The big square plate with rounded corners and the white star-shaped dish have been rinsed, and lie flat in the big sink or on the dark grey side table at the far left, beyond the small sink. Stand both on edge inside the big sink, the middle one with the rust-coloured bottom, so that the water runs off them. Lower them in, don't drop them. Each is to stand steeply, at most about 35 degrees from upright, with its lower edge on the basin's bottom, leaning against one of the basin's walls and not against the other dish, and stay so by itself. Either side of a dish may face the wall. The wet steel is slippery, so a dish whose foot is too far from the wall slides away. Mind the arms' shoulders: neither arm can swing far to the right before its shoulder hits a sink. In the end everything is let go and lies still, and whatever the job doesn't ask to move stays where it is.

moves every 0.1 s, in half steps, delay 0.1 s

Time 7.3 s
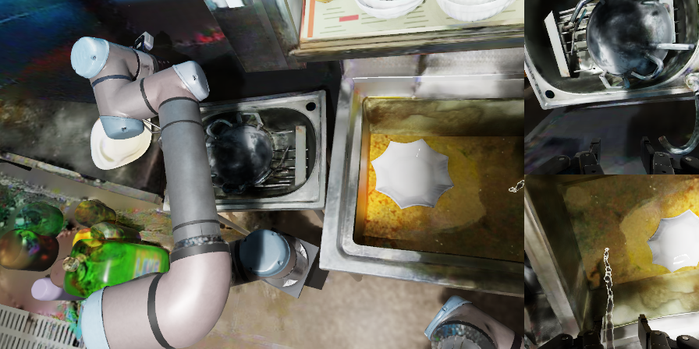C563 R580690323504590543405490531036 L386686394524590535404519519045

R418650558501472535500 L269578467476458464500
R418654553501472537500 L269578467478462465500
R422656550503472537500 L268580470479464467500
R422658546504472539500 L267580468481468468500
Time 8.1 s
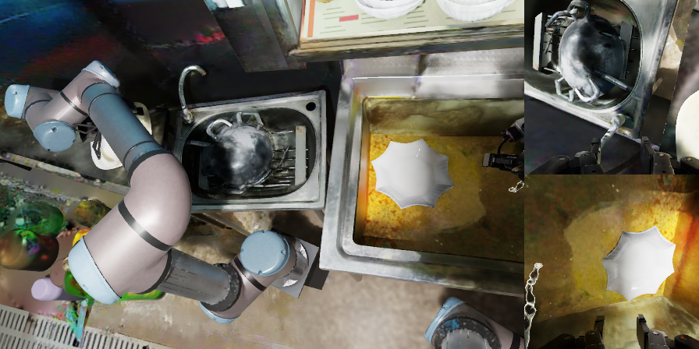C563 R562728335465584541410458509036 L330705387539587528411544486045

R437656539489484556500 L268582465493482477500
R448652542479484551500 L267584468496486480500
R458648545470480545500 L268584471498488482500
R473636546462472527500 L270590477503490482500
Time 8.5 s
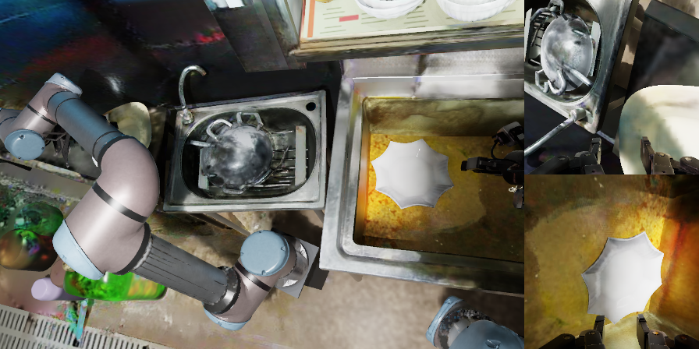C563 R555747340444576533421440506036 L302715383545584529417552479045

R484628549457462512500 L272596483505490484500
R493608544460458498500 L290604486510490484500
R498592539463456489500 L305610489512492486500
R498570528470464486500 L348602492511494488500
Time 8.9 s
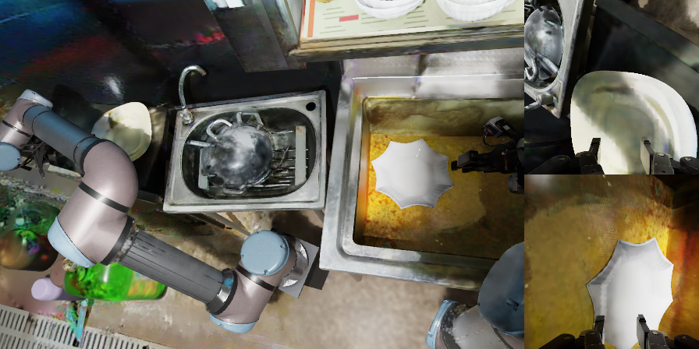C563 R553761346438577510423437505036 L275726382550580533422558477045

R497552522479472488500 L387590496510494491500
R496534514486482490500 L430564497506496494500
R497520509492488494500 L461542498
R497510505495494497500 L480522498
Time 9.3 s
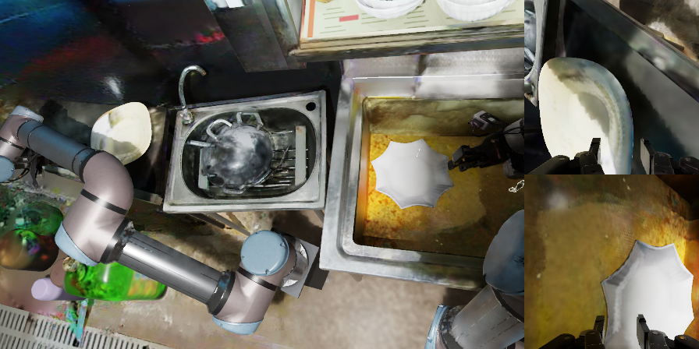C563 R553767348441581497419441501036 L263736381552577537424561477045

R499506503 L491512499
L496506499
L497502499
L498502501
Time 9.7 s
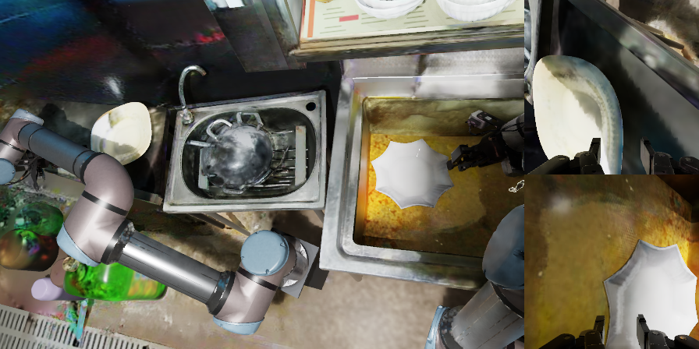C563 R553768348441581495419441501036 L261737381552577537425562477045

hold
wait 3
R490512501502500499500 L511510509497504499500
R477524501504498501500 L523522520497508497500
R466540500 L534538527497508497500
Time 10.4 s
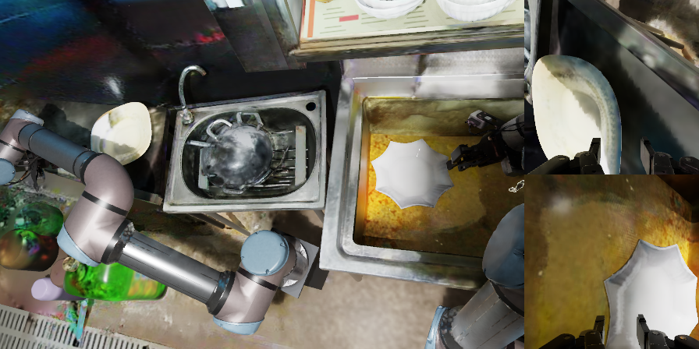C563 R552769349442581495419442501036 L262738382552577537425562478045

R460552498 L541550531497506499500
R460550498 L540552527
R463548497 L537542524
R474534498 L526528517
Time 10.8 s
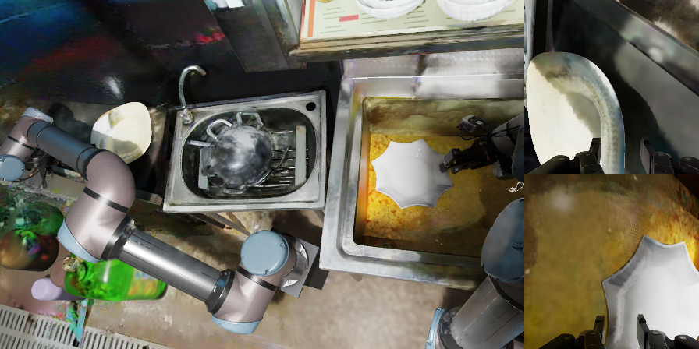C563 R548774348441581496419441499036 L266744385554577535425563479045

R482522497 L518518511
R491512499 L511508507
R496506499 L506502504
R497504499 L503498503
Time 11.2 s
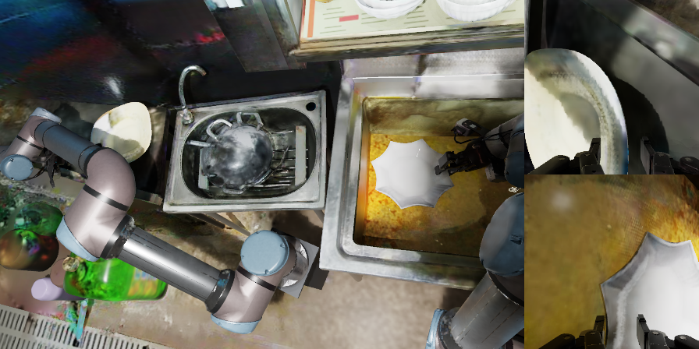C563 R546777348441581496419441499036 L268747386554577534425562479045

L501496502
L501496502
hold
hold
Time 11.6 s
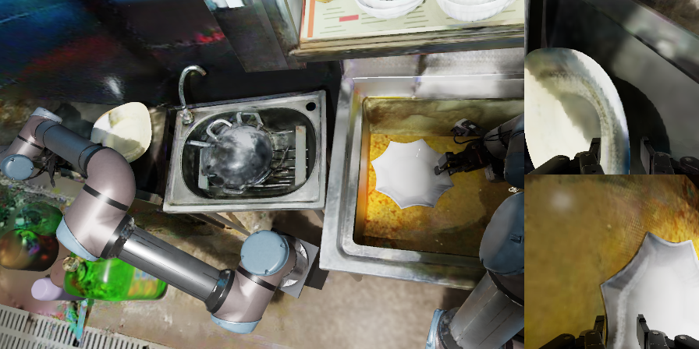C563 R545777348441581496419441499036 L269746386554577535425562479045

hold
hold
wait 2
R496504501 L500500500499500498460
R494508500 L502500499499500498460
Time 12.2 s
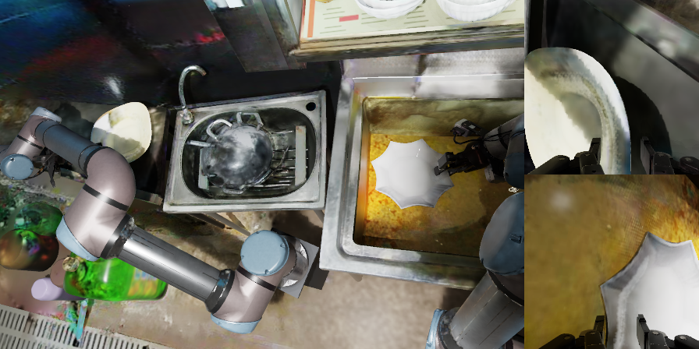C563 R545777348441581496419441499036 L269746386554577535425562479045

R494510500500500500464 L502500499499500498460
R494510500500500500464
R496506499500500500464 L500504500500500500471
R496504499 L500504500500500500481
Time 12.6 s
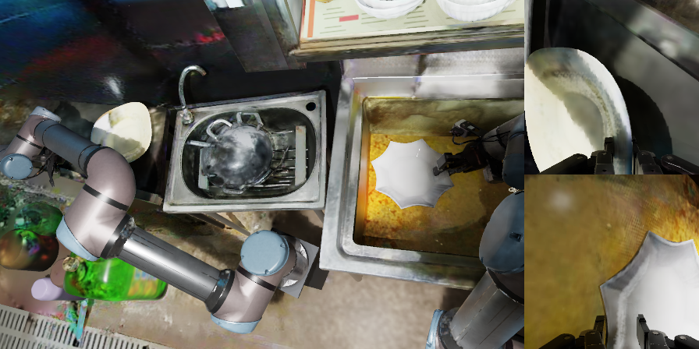C563 R545778348441581496419441499023 L269745387554577535425563479019

R497502499500500500476 L501496497499498498481
R498502501500500500484 L503488497498494494481
R500494500502500499484 L506480494496486489490
R500486500501500497484 L511474490492480482490
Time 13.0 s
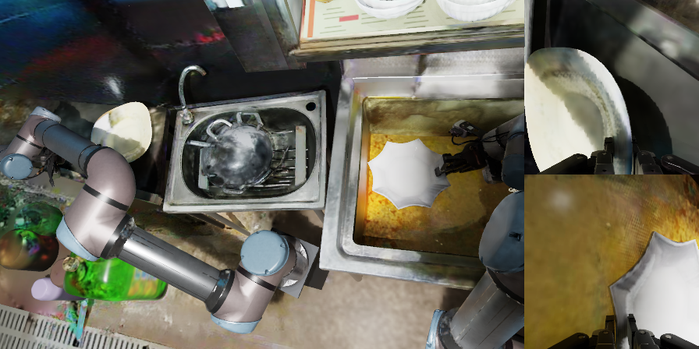C563 R544778348441581496419441499016 L269745386555576535426564478018

R502476499504496494490 L519468486489470472490
R504466501508494491490 L526464481486462463483
R505458503512488486490 L543452469480452445484
R508454504517484482490 L558442458477444430486
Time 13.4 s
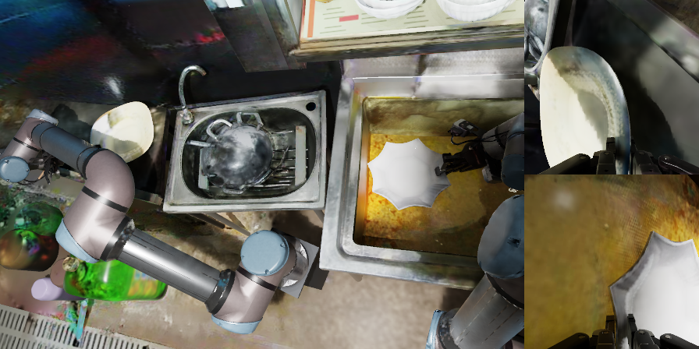C563 R544776348443582497418443497015 L272742385560570539439571465013

R508444506523478474490 L599422441490460423487
R511434507529474467490 L634406426505476423490
R508410512537468457490 L668398421526502437492
R505386515541462451490 L691396420544520452494
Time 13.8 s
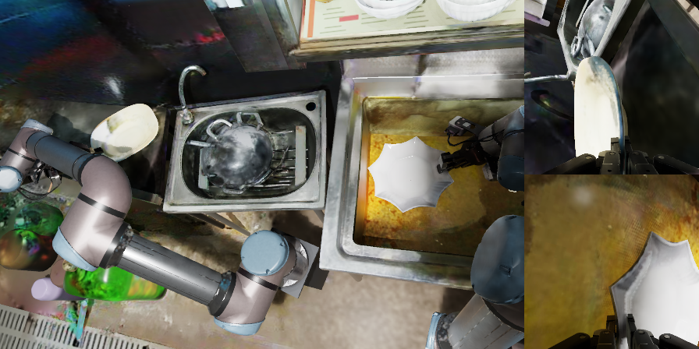C563 R545769349453588501413454484014 L285734377573551546469584456006

R495366523546454447490 L710406426548530466494
R486352530547448445490 L721418429548536472494
R480358536546440445490 L731436434539540477494
R476364543546434447490 L739448438531542478494
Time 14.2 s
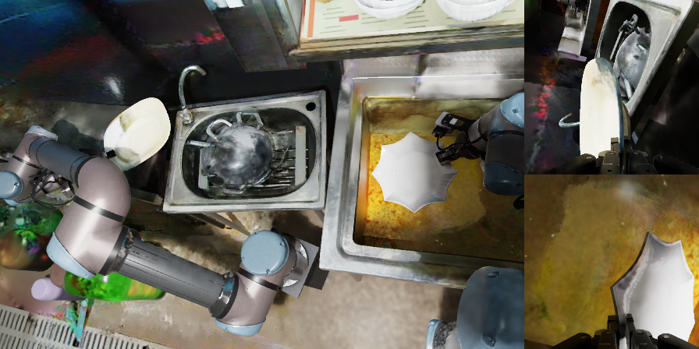C563 R544754351472596510411478460011 L310723368585530544479595477006

R474382550542428449490 L742460441523544480494
R472394555539424452490 L745468445517544482494
R468406563535420453490 L745474447514544485494
R464416570533418454490 L745480447513546487494
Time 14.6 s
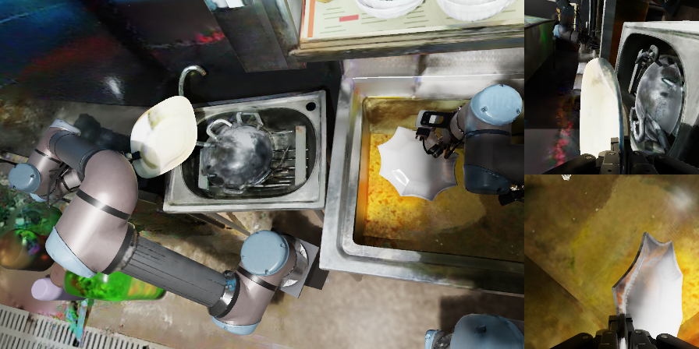C563 R541741357488597521426505433009 L339719362594519530484598489006

R460422578532416454491 L745482447513546487494
R457428583530416455492 L745486447515546487494
R459440582524424457493 L737486447515544487494
R462446579521430460494 L729488448513544487494
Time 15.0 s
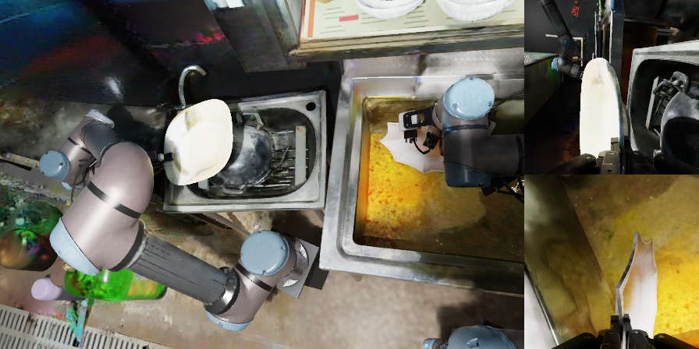C563 R536732366497595530456526414005 L368717356599512512488599497006

R470464570515446468495 L691490453511536490494
R480478561511460475495 L655492461510530491494
R489488544508474485495 L605494473506520494494
R495492529504486492495 L563496482505512496494
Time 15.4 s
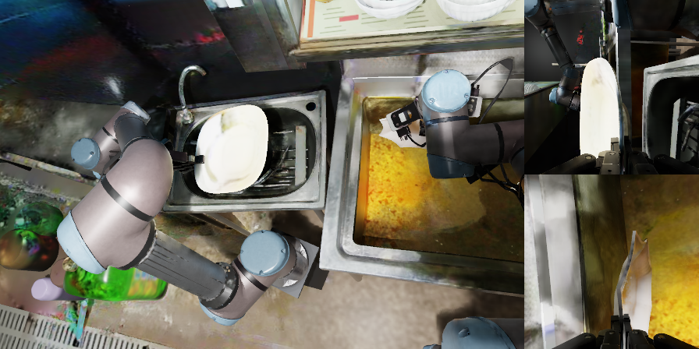C563 R533729374502593536479535409005 L390716351600508498492600503006

R497494518503492495495 L534498489502506499494
R499494511 L517498495
R500494506 L508498498
R501494504 L504498499
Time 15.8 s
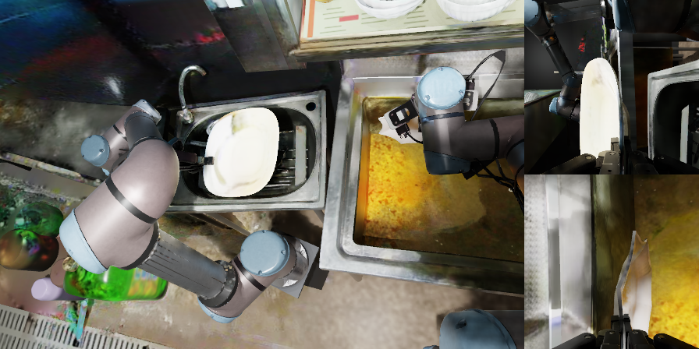C563 R533729376502593536483536408005 L394716350600507495493600504006

R501494504
R501496502
hold
hold
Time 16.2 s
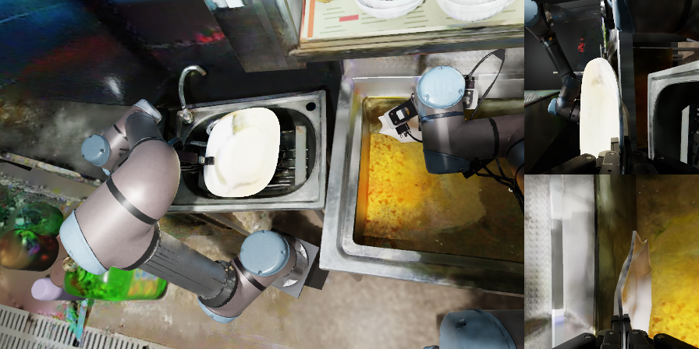C563 R533728376503593537483537408005 L394716350600507495493600504006

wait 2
R496510508497500505495
R492518515494500508495
R490524520493500511495
R491530524492502513495
R490528522491500511495
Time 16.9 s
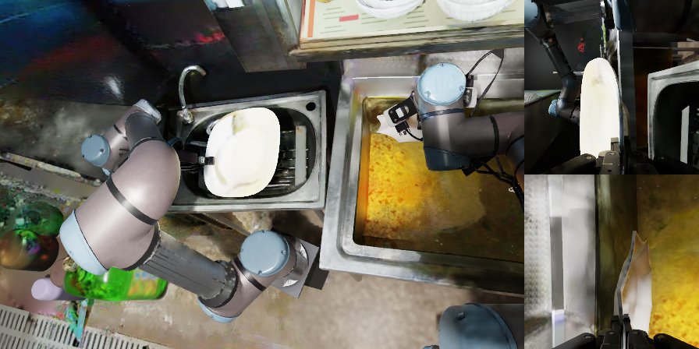C563 R531730378500594535483535408005 L394716350600507495493600504006

R492526521493500511495
R494518514494500508495
R497512509496500506495
R499508504
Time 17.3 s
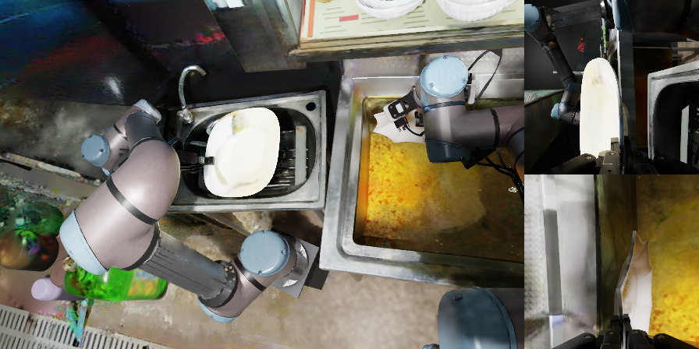C563 R530732380496594533481532407005 L394716350600507495493600504006

R501506502
R503504501
R502504499
hold
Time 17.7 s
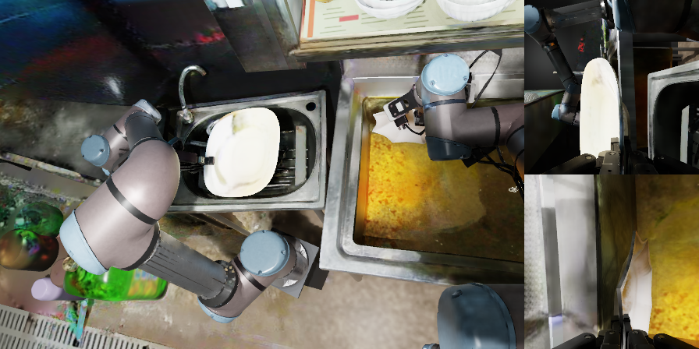C563 R531733381495595532481530407005 L394716350600507495493600504006

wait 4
R499500498500500500521
R499500496500500500521
R499500496500500500521
R499500496500500500521
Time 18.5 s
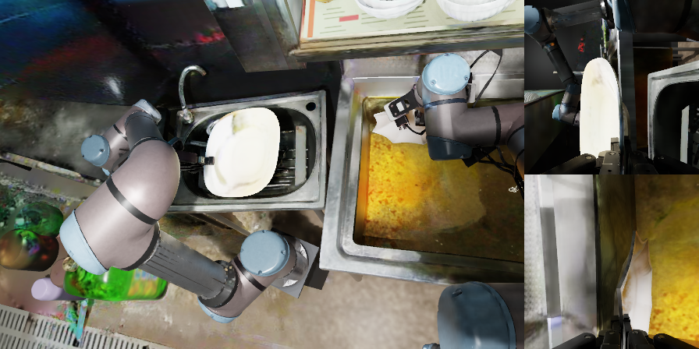C563 R531733381495595532481530407014 L394716350600507495493600504006

R499498496502500499512
hold
hold
hold
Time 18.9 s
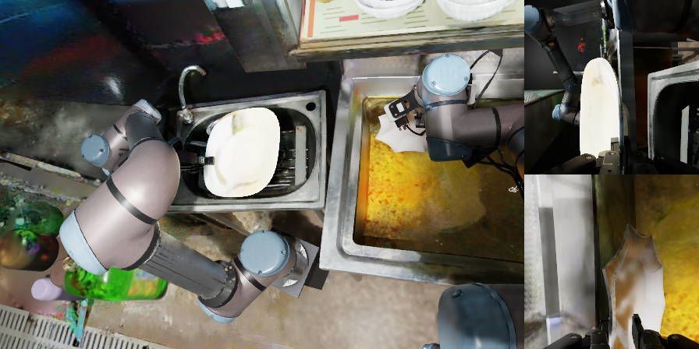C563 R531733380495595532481531407026 L394716350600507495493600504006

hold
hold
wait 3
R501484496
R501468491
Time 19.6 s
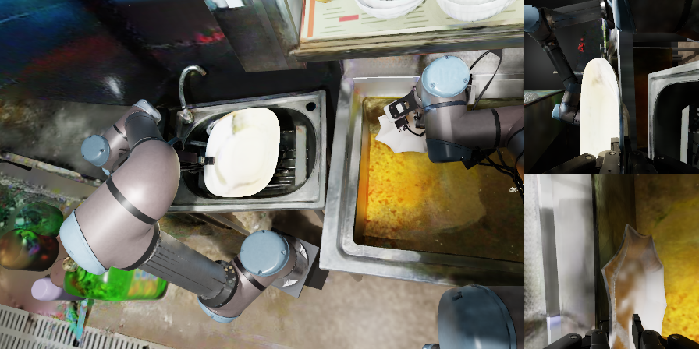C563 R530733380495594533481531407026 L394716350600507495493600504006

R493440479501496502500
R486414469501490504500
R438416459509464514500
R394426450516440522500
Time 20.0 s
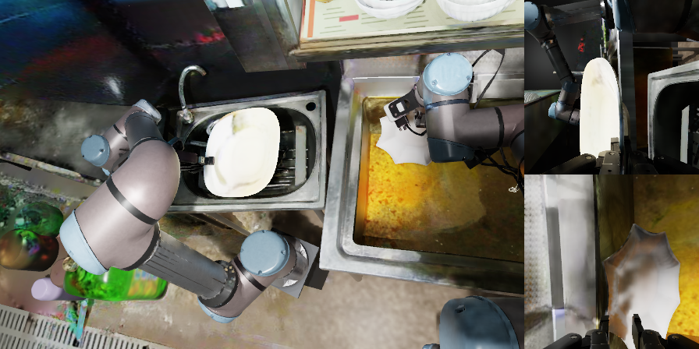C563 R529726377493594533483531406026 L394716350600507495493600504006

R352438445523418526514
R325448439530402528514
R311444435536394526514
R305438430540390525514
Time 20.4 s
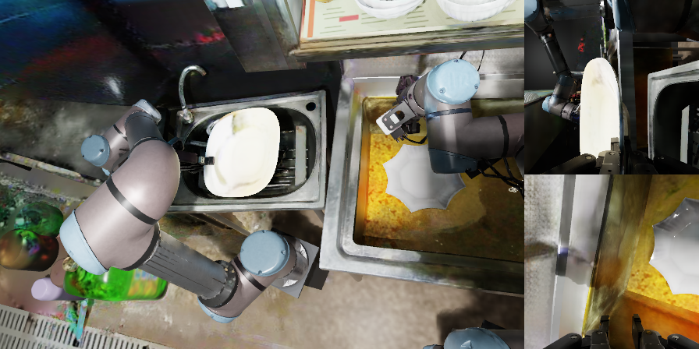C563 R511718371471589535512540409036 L394716350600507495493600504006

R304430426545388523500
R305426424549390522500
R307422421553390521500
R308420419557392522500
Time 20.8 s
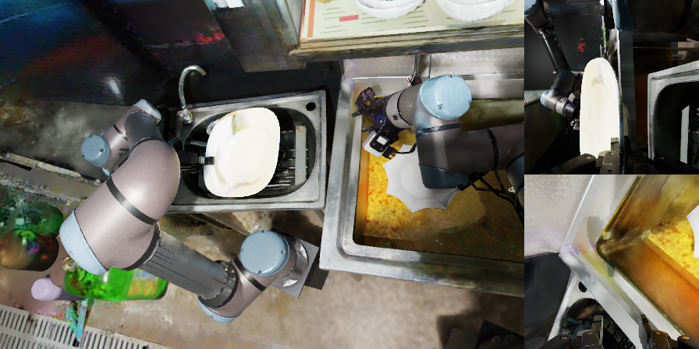C563 R487710362447579531545558432040 L394716350600507495493600504006

R309414416559394521500
R309408416561394520500
R317428428554408516500
R326450442547422514500
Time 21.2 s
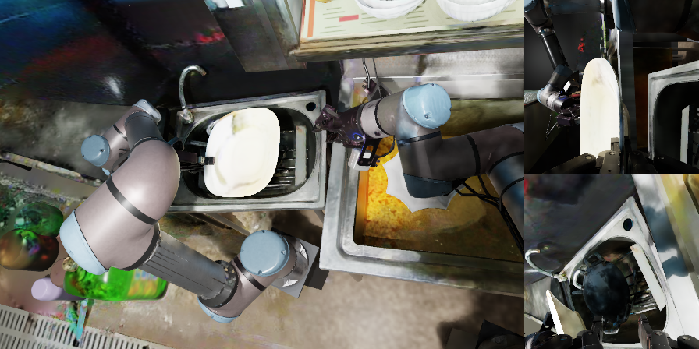C563 R464700352429567521561574473040 L394716350600507495493600504006

R353484461533446510500
R376510479521464506500
R405526493512480505500
R427532500507490502500
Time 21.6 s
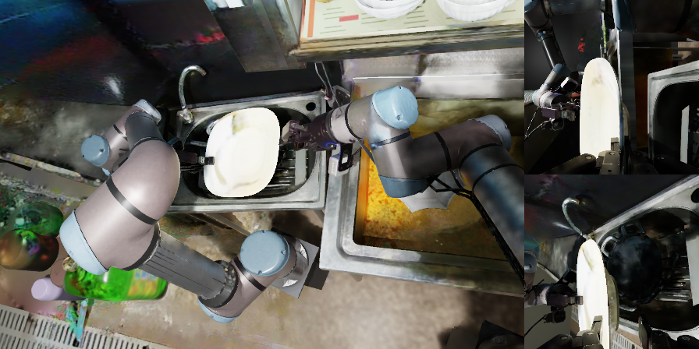C563 R447698348422562513562579496040 L394716350600507495493600504006

R453526503
R472518503
R484512503
R492506502
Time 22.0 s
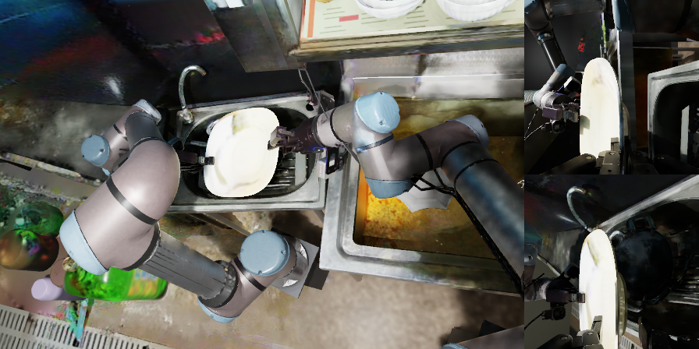C563 R441701348422561512561579499040 L394716350600507495493600504006

R497504503
hold
hold
hold
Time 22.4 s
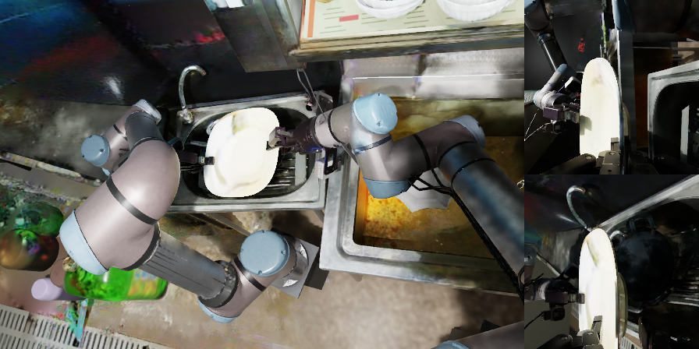C563 R441702348422561513561579499040 L394716350600507495493600504006

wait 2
R518486496
R534474495
R577472492482514504500
R615474491467526508500
R639500493445546511500
R652522495427560515500
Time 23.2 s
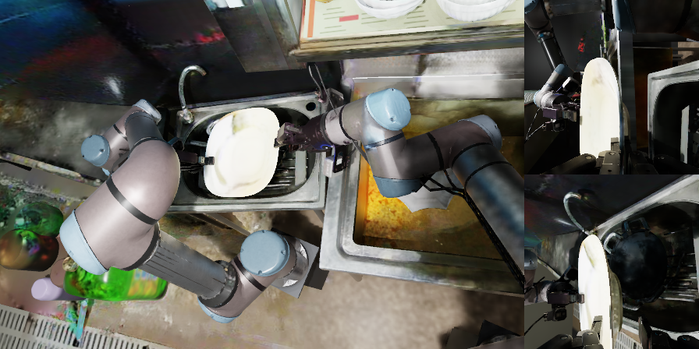C563 R451699348422561513560579488040 L394716350600507495493600504006

R653544499416570514500
R651560500408576515500
R648572503405580512500
R646578504404582510500
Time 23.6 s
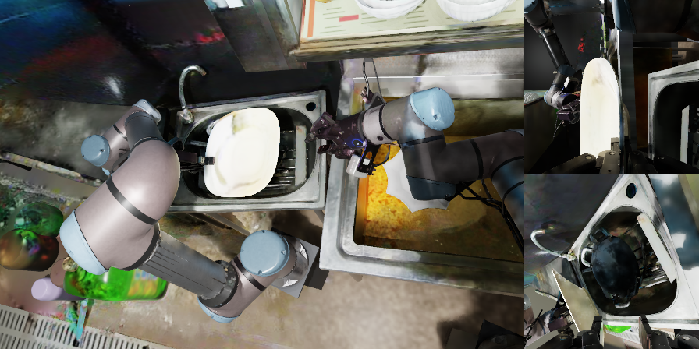C563 R469704348422561514545571445040 L394716350600507495493600504006

R644586504404584508500
R644592504403584506500
R642600505403586506500
R640606503405586505500
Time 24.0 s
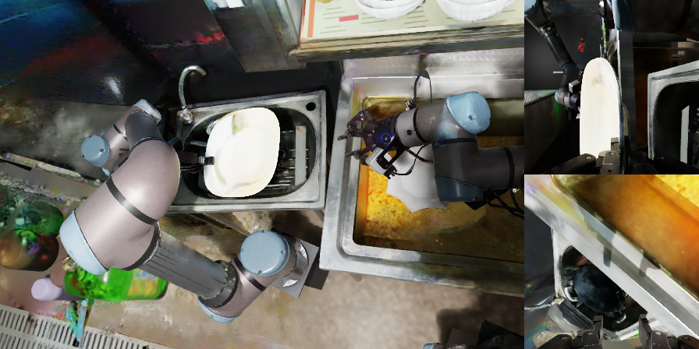C563 R486715349425565516518542411040 L394716350600507495493600504006

R635616503405588505500
R633626502406588503500
R629636503406588503500
R626644501406588501500
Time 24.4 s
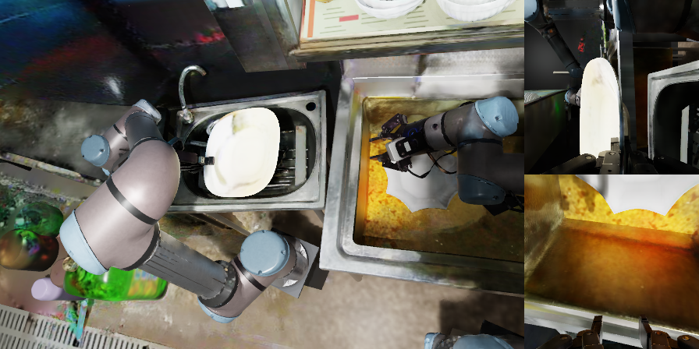C563 R503728350430570516482504402040 L394716350600507495493600504006

R626646501406588501500
R626646500405588499500
R632640498407590498500
R635636496407590498500
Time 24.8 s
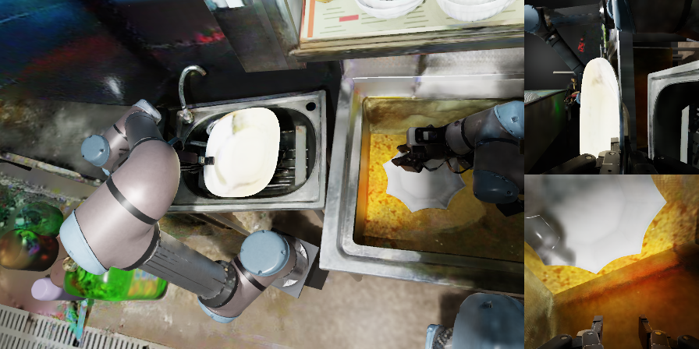C563 R518746350435575512448468421040 L394716350600507495493600504006

R645624493406590494500
R653614493405588493500
R663598490410582487500
R668584486413576484500
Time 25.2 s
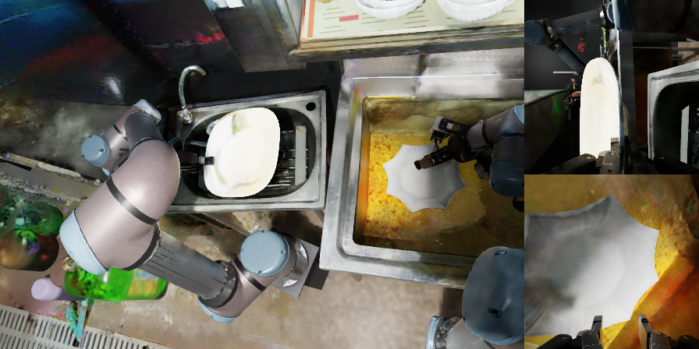C563 R536761350440580504425446462040 L394716350600507495493600504006

R649566486432558486500
R627554484450542489500
R589536488468526491500
R554522491482514495500
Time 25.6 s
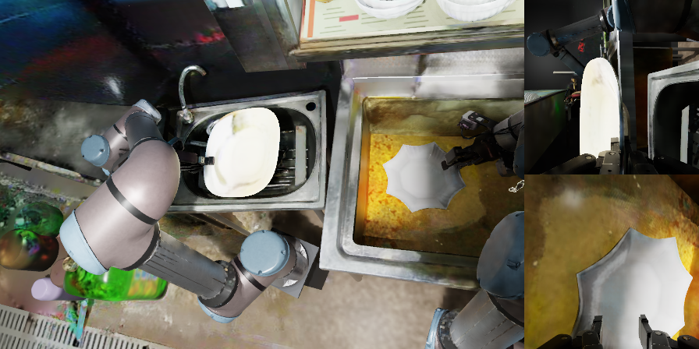C563 R553768348445583495417445496040 L394716350600507495493600504006

R530512495491506497500
R514506498
R508502498
R504502499
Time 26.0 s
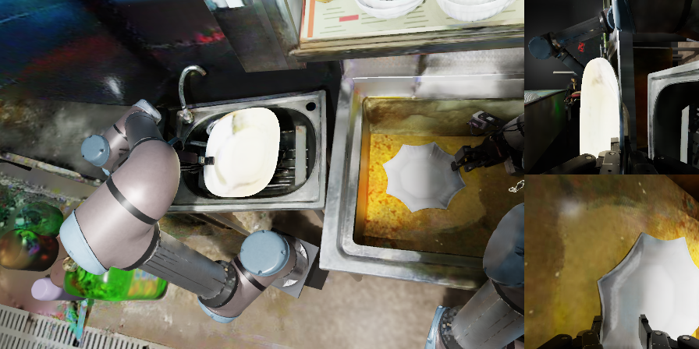C563 R556770348446584493416446500040 L394716350600507495493600504006

hold
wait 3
R496510499494500502500
R493520498486500502500
R486532496486500502500
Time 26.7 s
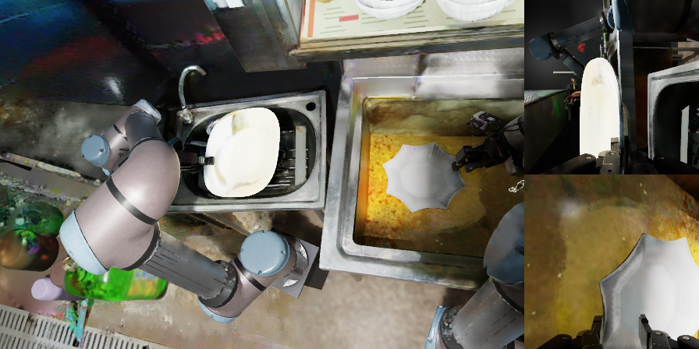C563 R557771348446584492416446501040 L394716350600507495493600504006

R479542494486500502500
R477542493490500501500
R475540493494500500500
R482528495
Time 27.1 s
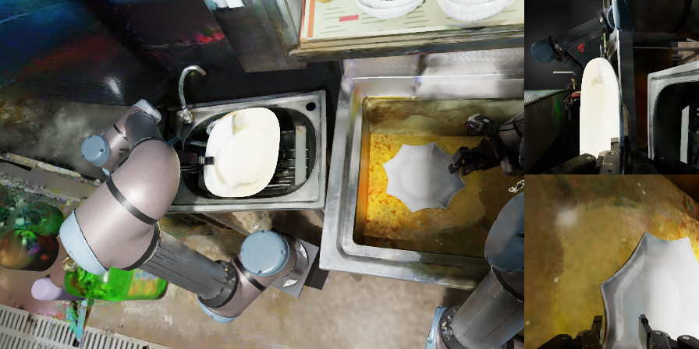C563 R555775347445583488417445504040 L394716350600507495493600504006

R486520496
R491512497
R493506498
R495504497
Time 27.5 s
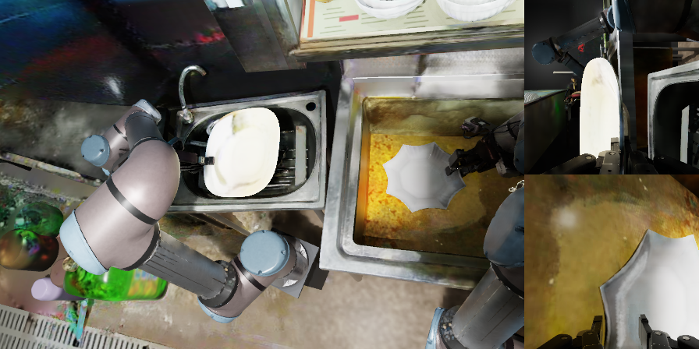C563 R553777347445583487416445505040 L394716350600507495493600504006

R497502499
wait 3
R496504499
R493508498
R493510498501500502460
R493508498501500502460
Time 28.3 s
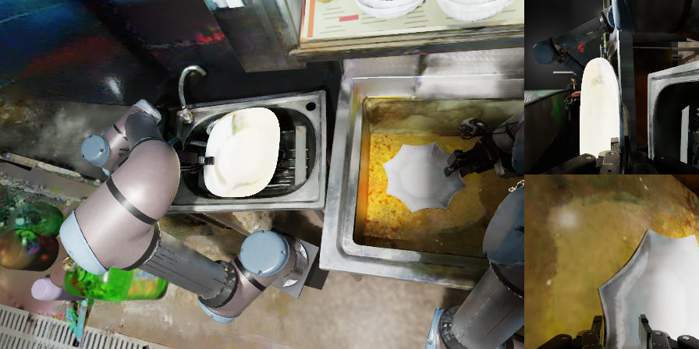C563 R552778346445583487416445505040 L394716350600507495493600504006

R496506499501500502460
R498504501
R498502501500500500473
R500500500500500500483
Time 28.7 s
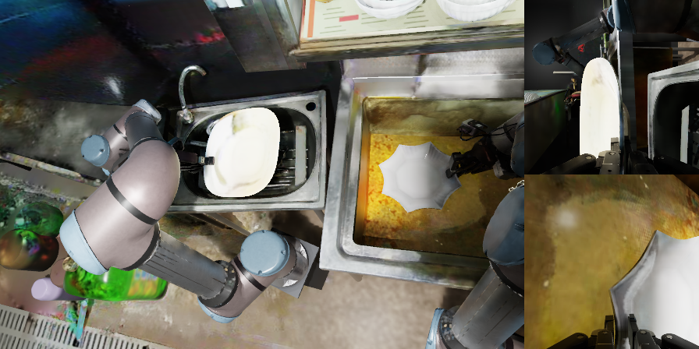C563 R552779346445582487417445505017 L394716350600507495493600504006

R500490500501500497483
R501480502501498497483
R501468502506496494490
R501456504513494489490
R498444507523488480490
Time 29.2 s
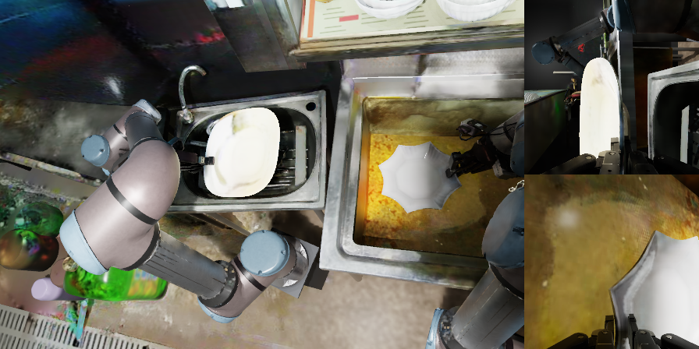C563 R552777346446583488416446503016 L394716350600507495493600504006

R497436509531484473490
R486408515545472463490
R477384520553464456490
R464356531560448451490
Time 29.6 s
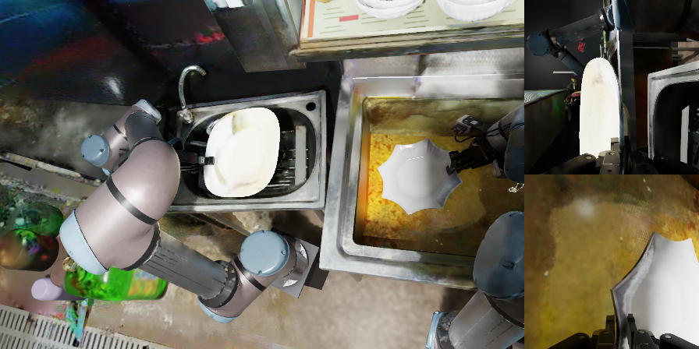C563 R551769347458590496410457489014 L394716350600507495493600504006

R451334539563436448490
R446336549561424447487
R444344556558414446488
R446364568554408445488
